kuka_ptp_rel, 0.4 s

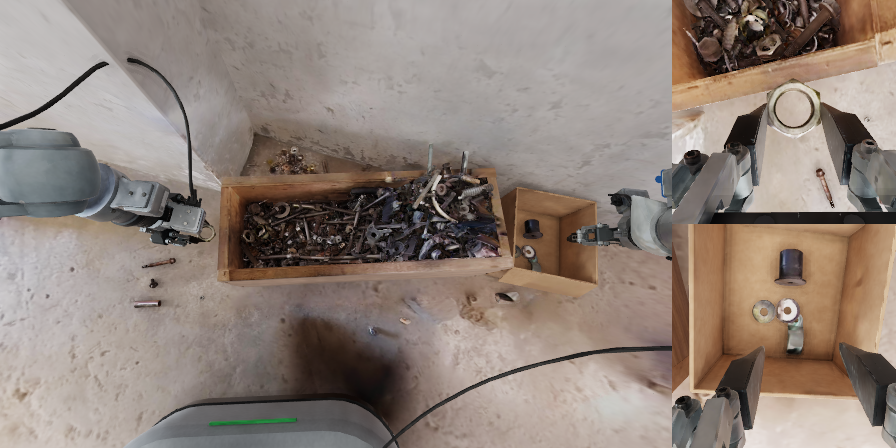R joints 2 7 -73 66 84 -41 -13, 351 -695 221, 15 -11 -98, -11 -99 9, 51. L joints -36 -55 106 -102 -47 28 27, 397 104 251, 1 -20 -98, -98 19 -5, 34. Camera 227 -158 868, 27 -1 -96, -5 -100 0

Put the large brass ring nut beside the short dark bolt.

R: GRIP(51.5)
L: PTP_REL {A1 -6.59, A2 17.78, A3 11.28, A4 -5.63, A5 10.11, A6 -11.43, A7 2.41}
L: GRIP(26.6)
